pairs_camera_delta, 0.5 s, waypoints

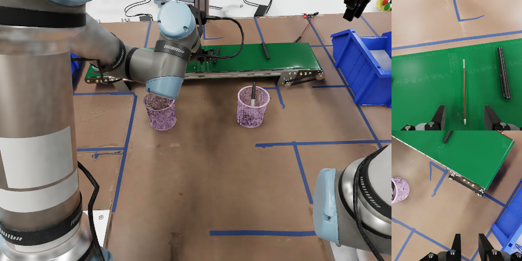R 379 -281 622, 0 59 80, 85 -42 31, 23. L -6 -229 840, 12 -1 99, 99 11 -12, 48. Camera 614, -3 -63 -78

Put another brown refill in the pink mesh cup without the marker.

R: position x=+0 y=+0 z=+0 grip=-1 | L: position x=+4 y=+3 z=+19 rotation rx=+0.4 ry=+0.0 rz=+0.0 grip=-32
